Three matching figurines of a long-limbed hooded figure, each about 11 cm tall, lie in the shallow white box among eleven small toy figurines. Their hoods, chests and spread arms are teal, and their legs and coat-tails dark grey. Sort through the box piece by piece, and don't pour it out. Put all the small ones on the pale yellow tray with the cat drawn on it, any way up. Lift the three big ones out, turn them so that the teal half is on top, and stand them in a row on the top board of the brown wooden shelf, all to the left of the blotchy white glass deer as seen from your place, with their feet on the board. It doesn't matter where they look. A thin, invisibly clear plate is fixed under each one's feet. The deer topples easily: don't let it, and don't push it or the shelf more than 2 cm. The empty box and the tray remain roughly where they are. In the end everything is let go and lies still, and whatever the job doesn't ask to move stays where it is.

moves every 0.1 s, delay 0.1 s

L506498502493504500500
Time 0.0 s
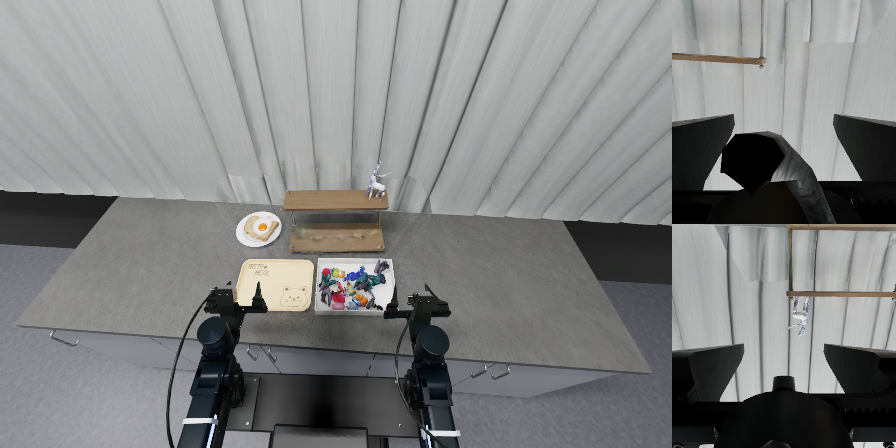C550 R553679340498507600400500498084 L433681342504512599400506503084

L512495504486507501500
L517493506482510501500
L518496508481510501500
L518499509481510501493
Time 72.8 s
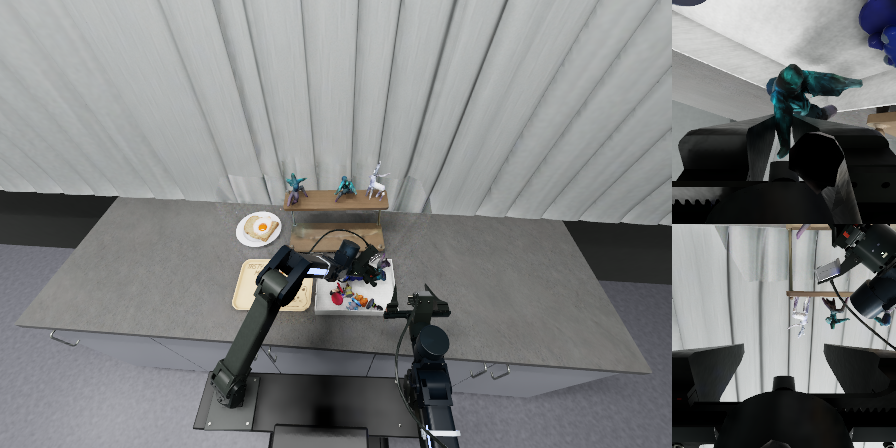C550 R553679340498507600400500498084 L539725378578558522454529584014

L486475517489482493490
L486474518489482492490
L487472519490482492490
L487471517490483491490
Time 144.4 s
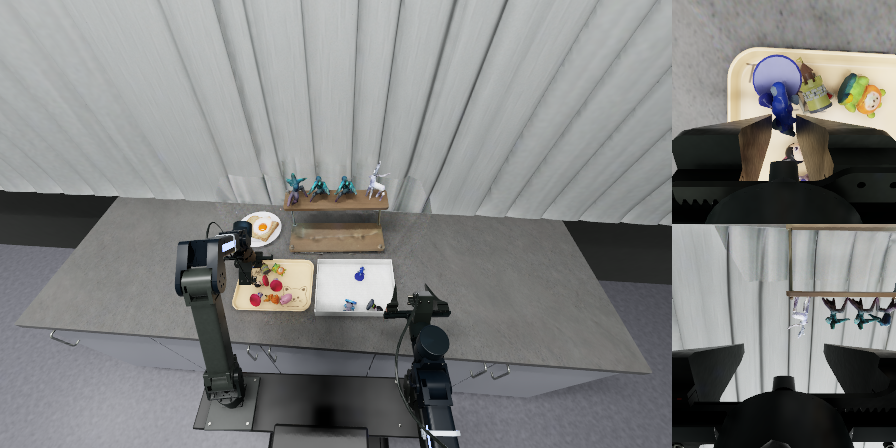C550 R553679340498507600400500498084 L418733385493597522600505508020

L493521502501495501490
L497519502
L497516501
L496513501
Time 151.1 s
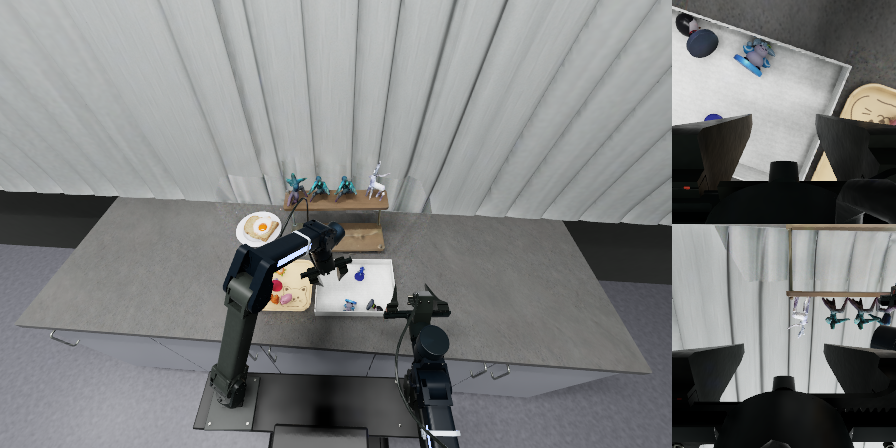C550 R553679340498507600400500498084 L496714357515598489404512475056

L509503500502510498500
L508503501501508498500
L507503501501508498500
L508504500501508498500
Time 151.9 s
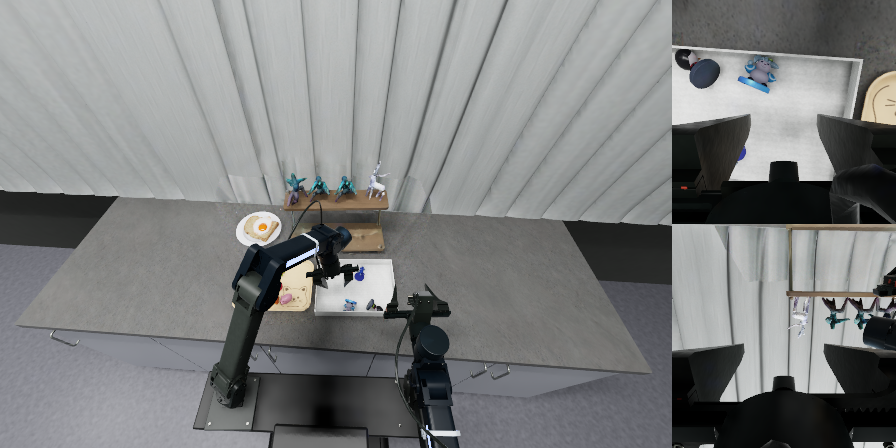C550 R553679340498507600400500498084 L500718356514598486401514495056

L505499501501503498500
L504498502
L504499502
L503499502
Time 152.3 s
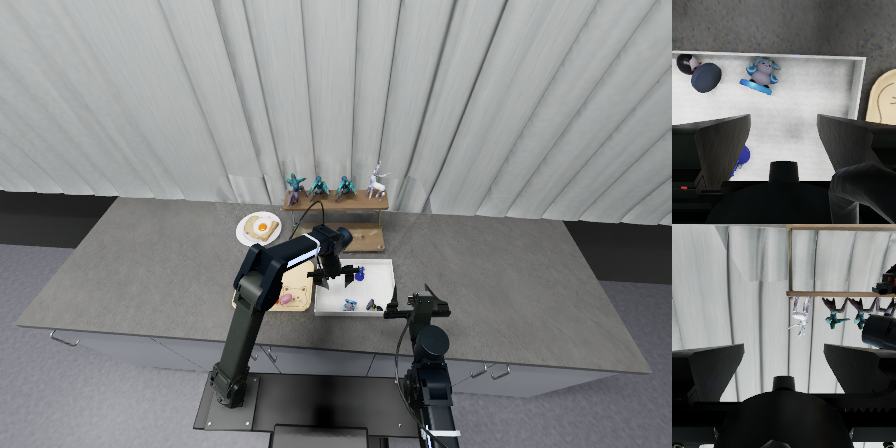C550 R553679340498507600400500498084 L500718356515598486401514497056

L503499501
L503499501
L502499501
hold
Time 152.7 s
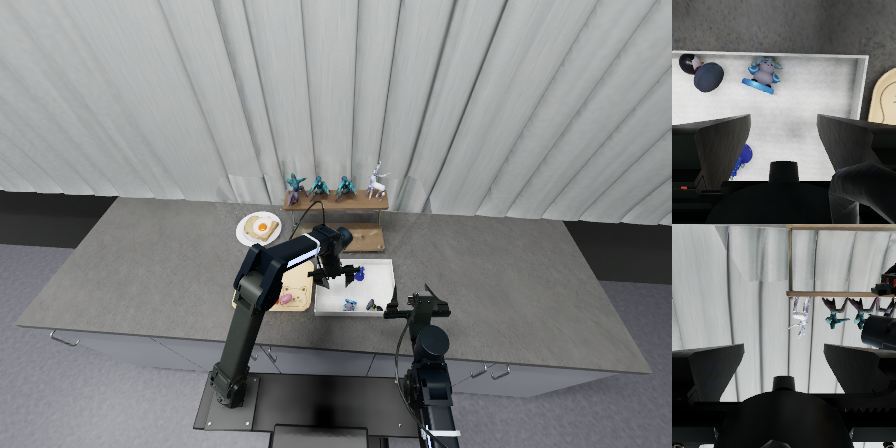C550 R553679340498507600400500498084 L501718356516598487401515498056

hold
L505507498501508499500
L510515496501516498500
L513521495500521497500
L513522496500522497500
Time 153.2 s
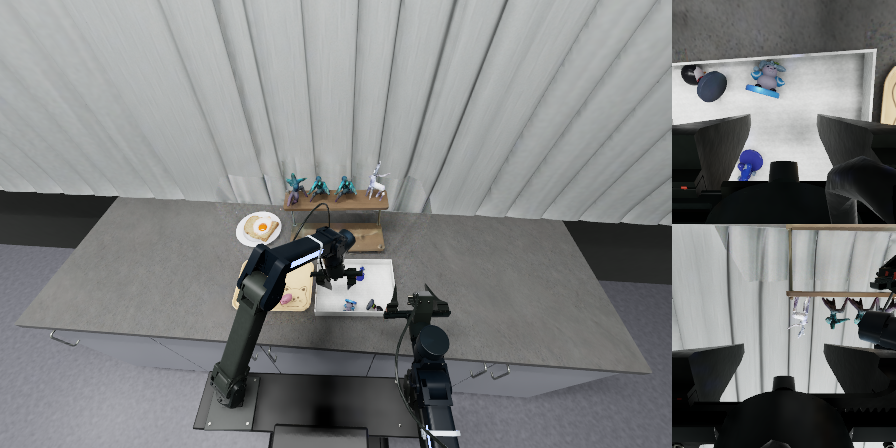C550 R553679340498507600400500498084 L504722355515598485402517514056

L508513498501514498500
L507511498501513498506
L507512498500513498506
L507514497500513498500
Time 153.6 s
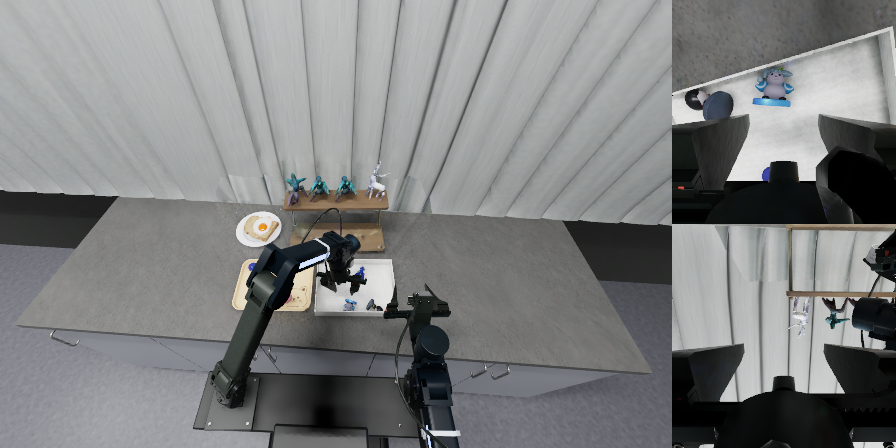C550 R553679340498507600400500498084 L507728354515597483407520532061

L505508497500509498500
L505506499500507498500
L504507499500507498500
L504508498499507499500
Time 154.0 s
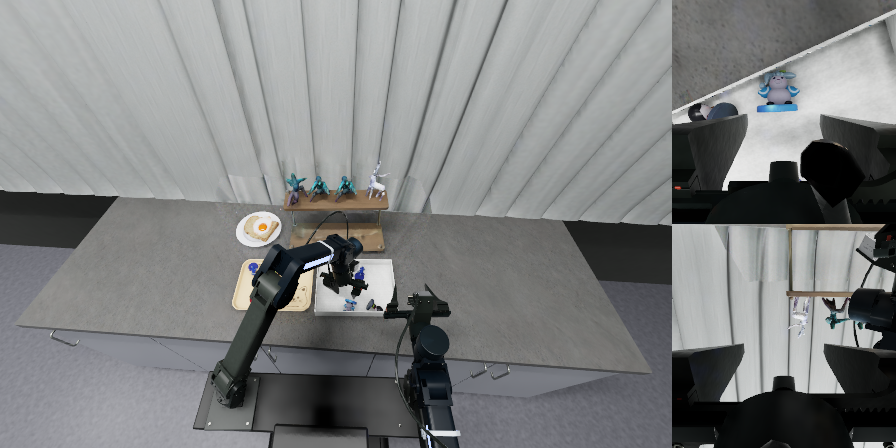C550 R553679340498507600400500498084 L509731354515597482412521542061

L504507498499507499500
L504507497499507499500
L503507496499507499500
L502505497499505499500
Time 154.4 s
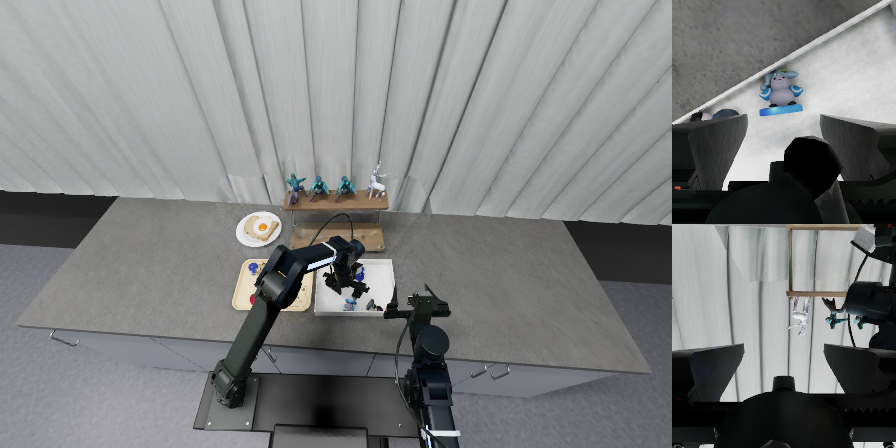C550 R553679340498507600400500498084 L510733353514597480416523549061

L501502498
hold
hold
hold
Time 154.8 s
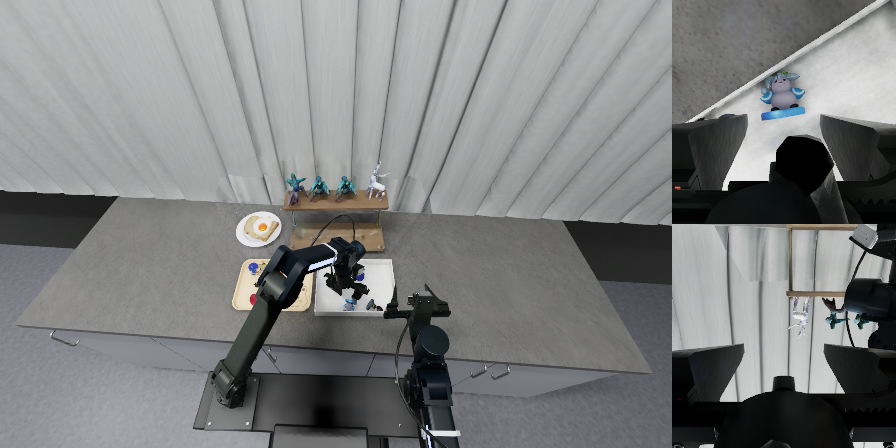C550 R553679340498507600400500498084 L511734353514597480417523551061

L502511497
L503522495
L503525494
L503520494
L503513497
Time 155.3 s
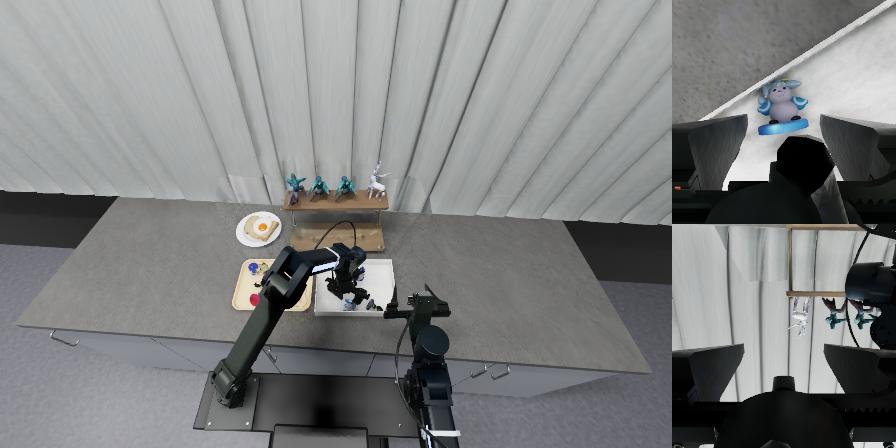C550 R553679340498507600400500498084 L512741351514597479418523552061

L502511498
L501507498500499500460
L500503498500499500460
L500501499500499500460
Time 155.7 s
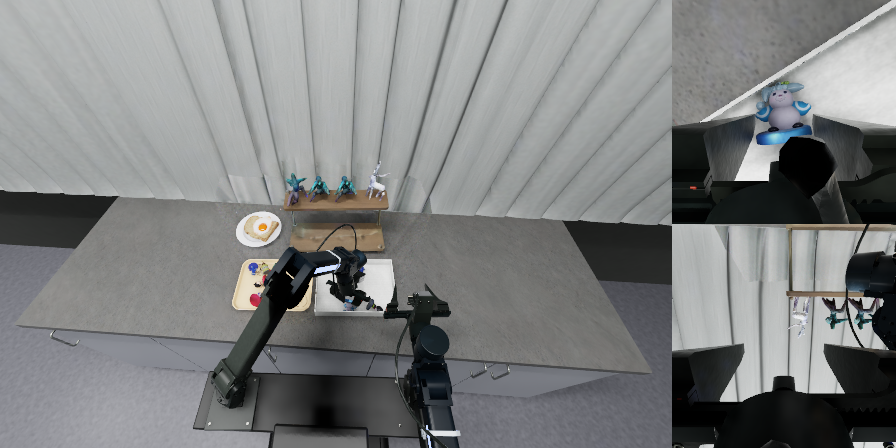C550 R553679340498507600400500498084 L512744351515597479418524552046

L499501499499499501460
L499501498499499501460
L499501499500499500460
L499490499
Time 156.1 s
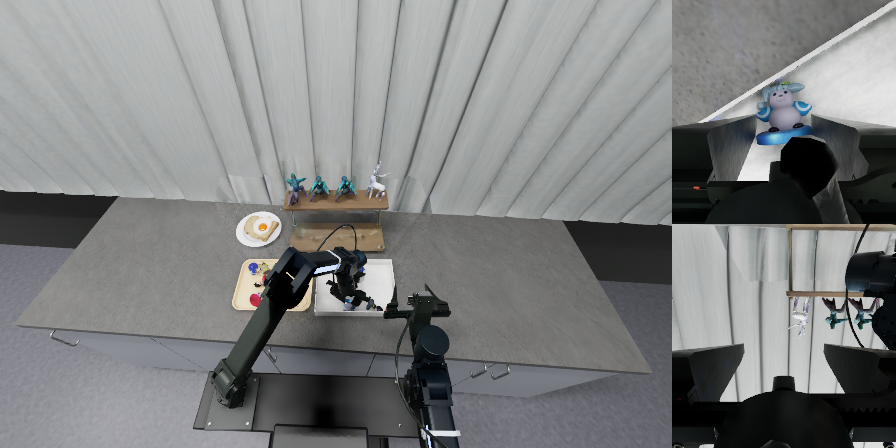C550 R553679340498507600400500498084 L512744351515597480417524551046

L498479499
L494466501
L490459502
L492472502
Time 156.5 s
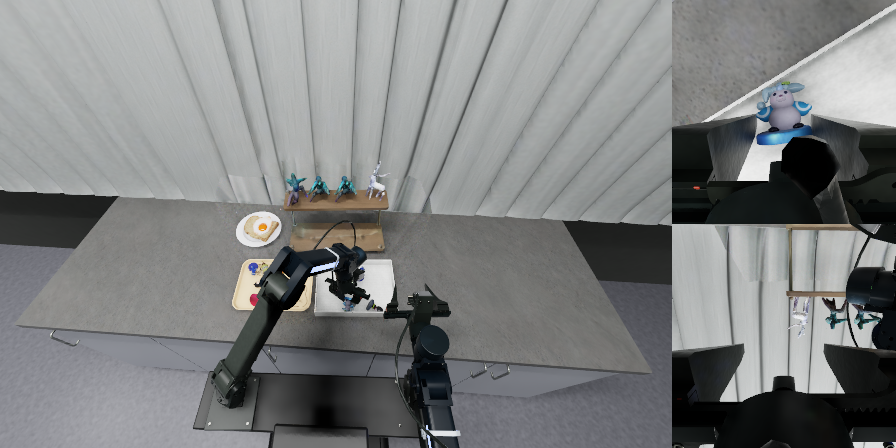C550 R553679340498507600400500498084 L511734350515597480417523551046

L496488502
L498498501
hold
hold
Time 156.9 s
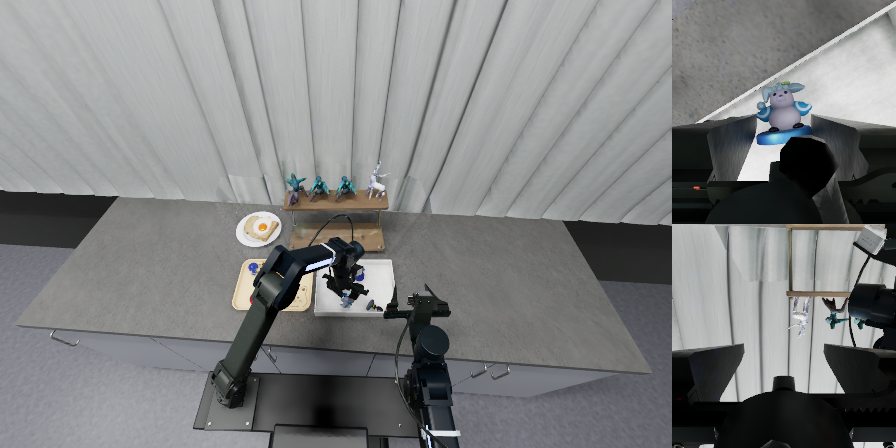C550 R553679340498507600400500498084 L510731351515597480417523551046

hold
hold
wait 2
L486497503499508500490
L471495507499516500490
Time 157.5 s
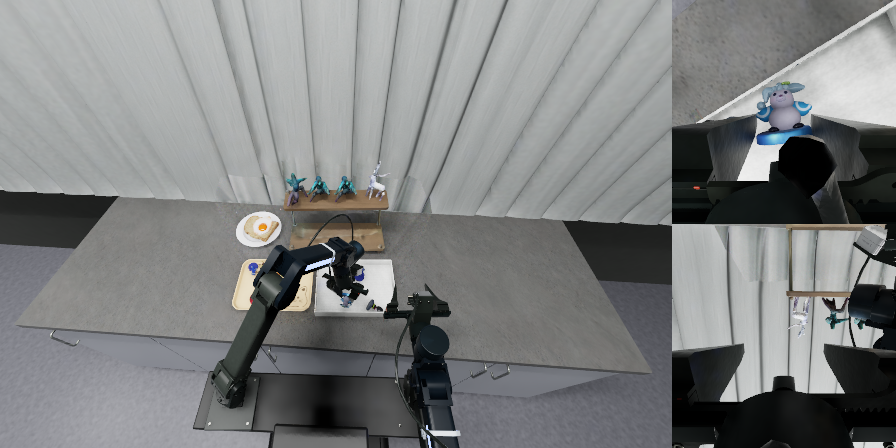C550 R553679340498507600400500498084 L509731351514597479419524554045

L462494509499521500490
L461493509500522500490
L476496504500515500490
L476497503500515500490
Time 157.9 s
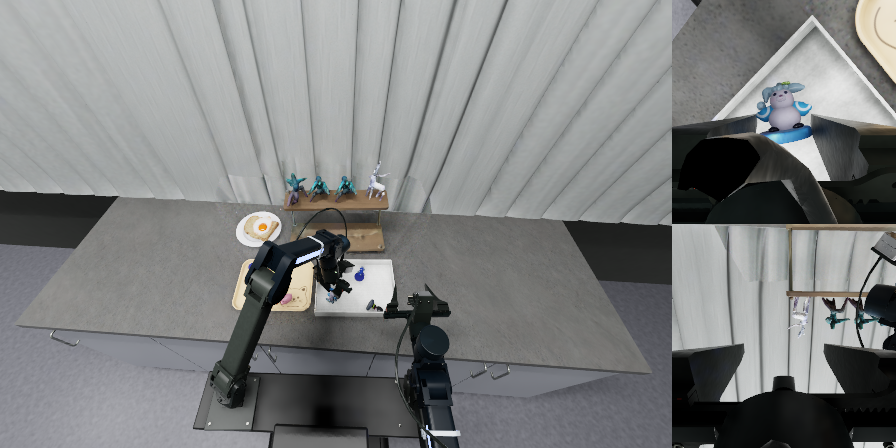C550 R553679340498507600400500498084 L495729355509596475432525570045

L469497505500518500490
L475497505500514500490
L473498506500515500490
L470499505499518500490
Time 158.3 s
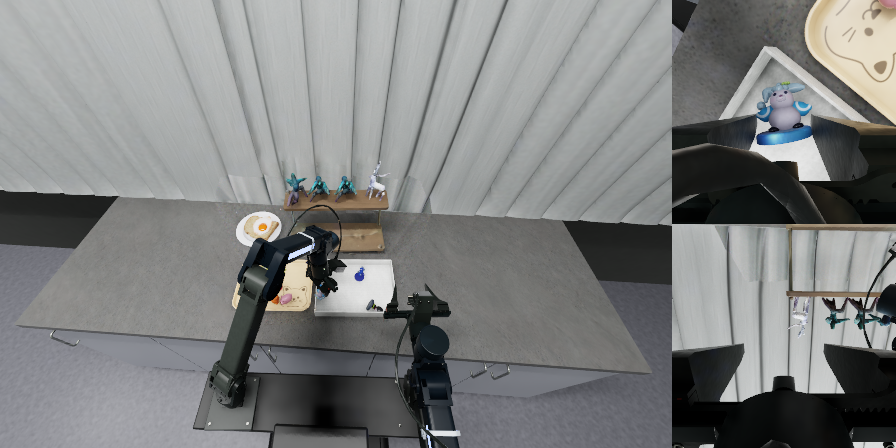C550 R553679340498507600400500498084 L486729357506596474447525581045

L475499503499514500490
L472499504499515501490
L470498505499518500490
L477498503499514500490
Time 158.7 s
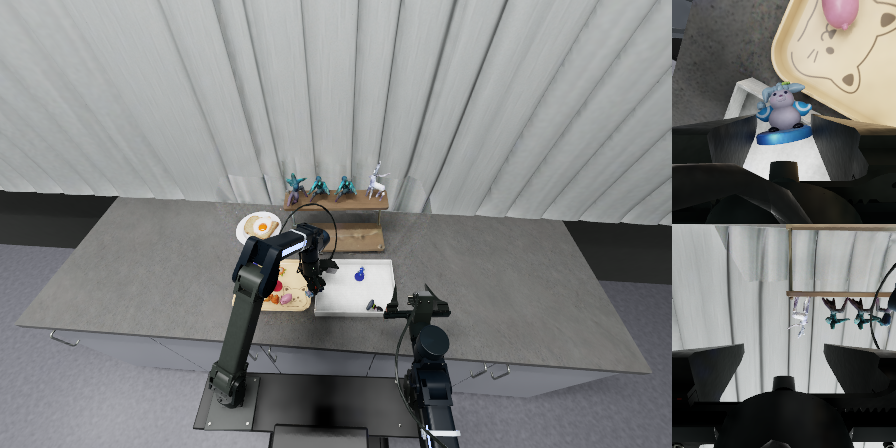C550 R553679340498507600400500498084 L476729359500596472464526590045

L473498504499514500490
L469499504499518500490
L476499503499514500490
L474499504499515500490
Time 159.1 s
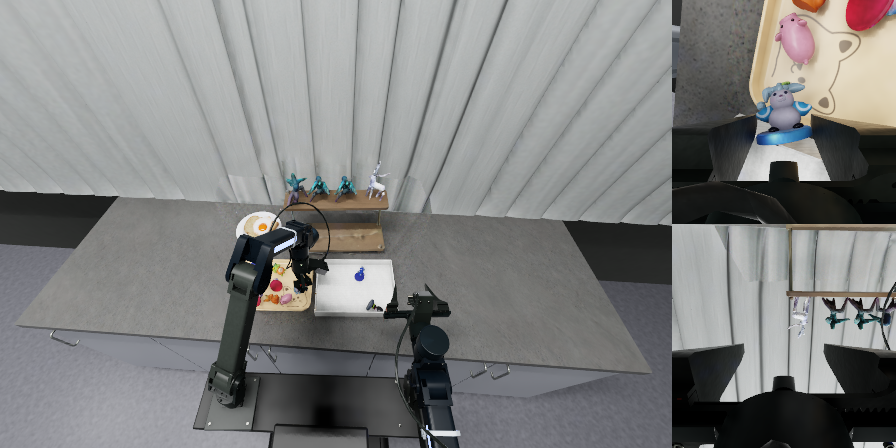C550 R553679340498507600400500498084 L465729362496596473479526594045

L470498504498518500490
L476498502499514500490
L473498503499514500490
L471499505498518500490
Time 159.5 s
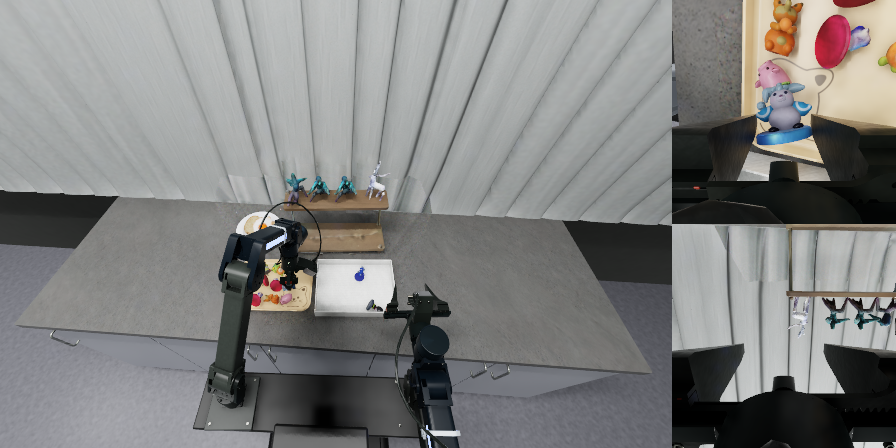C550 R553679340498507600400500498084 L456729364491596473497527596045

L477499504499514500490
L474499504499514500490
L471499505498518499490
L476499504499514500490
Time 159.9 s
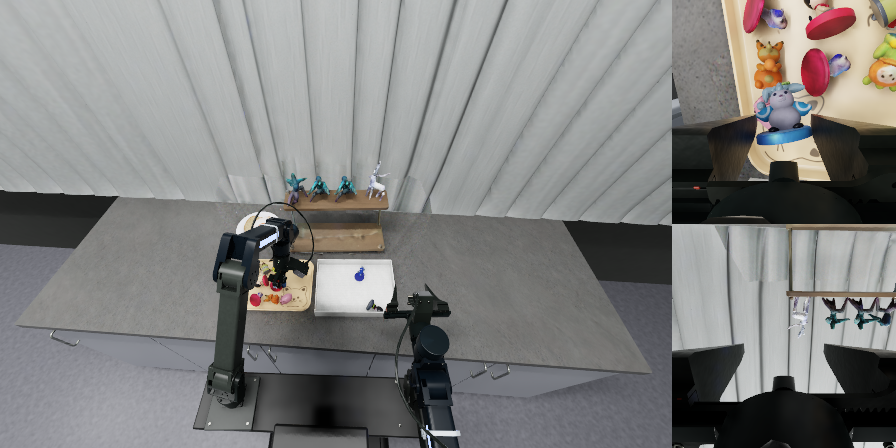C550 R553679340498507600400500498084 L445729366487596474516528595045

L474499504499513501490
L471499505499516500490
L471499505499514500490
L468500506499516500490
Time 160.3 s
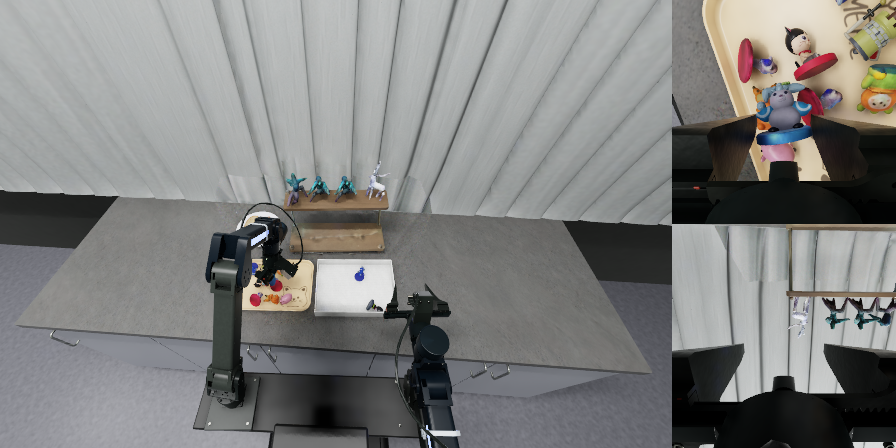C550 R553679340498507600400500498084 L434729369482596477531528591045

L468502506498520499490
L468504506498522500490
L468504506498522500490
L473510505498522500490
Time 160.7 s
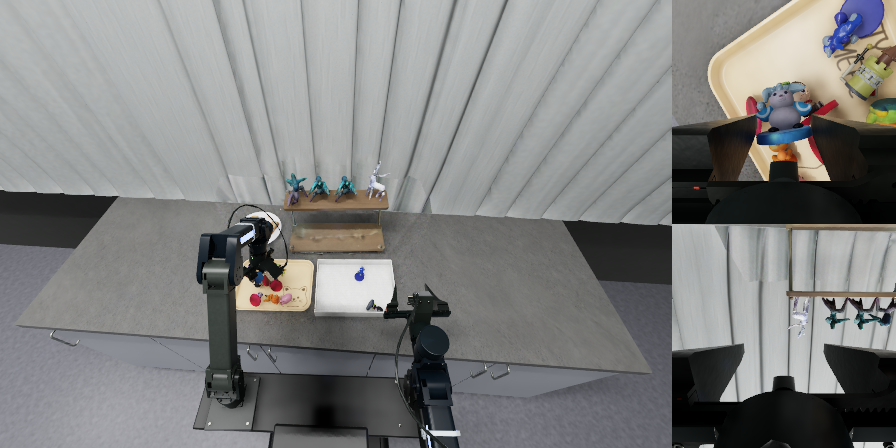C550 R553679340498507600400500498084 L422730372477595481552529580045

L477514504498521500490
L486511502498514500490
L492513500498507500490
L496516498
